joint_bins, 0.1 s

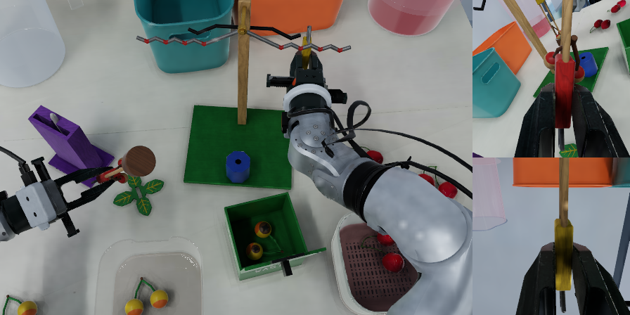R joints -108 -53 122 12 -57 25 38, 482 -170 202, 97 -16 -19, 15 99 -2, 12. L joints -36 62 -31 19 -44 -33 -49, 334 125 157, 43 -89 -13, -81 -32 -48, 12. Camera 80 -32 682, 45 -4 -89, -9 -100 0

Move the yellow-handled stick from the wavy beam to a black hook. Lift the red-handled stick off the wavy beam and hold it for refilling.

128 131 127 129 129 128 130 0 128 128 128 128 128 128 128 0
